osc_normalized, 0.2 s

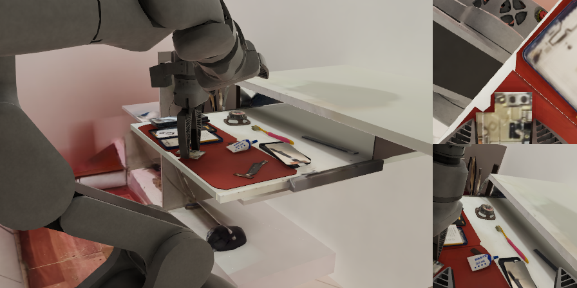R 383 -210 224, 67 62 -40, 74 -59 32, 93. L 405 2 22, 0 0 -100, 83 55 0, 50. Camera -140 -875 389, 55 77 -33, 82 -58 0

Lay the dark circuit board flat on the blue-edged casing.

[0.000, 0.000, 0.000, 0.000, 0.000, 0.000, -0.58, -0.007, 0.024, 0.111, 0.000, 0.004, -0.045, 0.23]
